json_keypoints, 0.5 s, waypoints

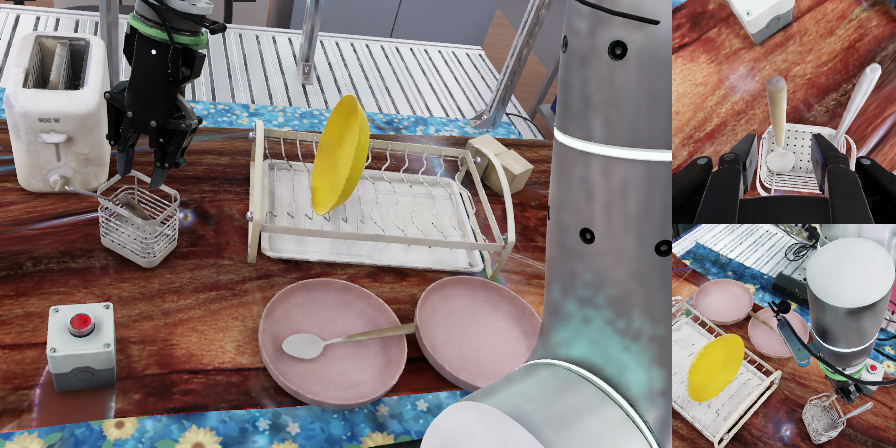R 524 252 176, -26 17 -95, 52 85 1, 36. Camera -128 232 732, 68 -28 -68, -19 -96 20
{"arm": {"points": [554.8, 231.7, 290.1, 509.0, 228.1, 175.7, 538.0, 275.7, 176.3]}}

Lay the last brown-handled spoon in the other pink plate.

{"arm": {"points": [540.1, 237.3, 250.0, 502.8, 248.7, 136.1, 513.4, 265.6, 136.1]}}
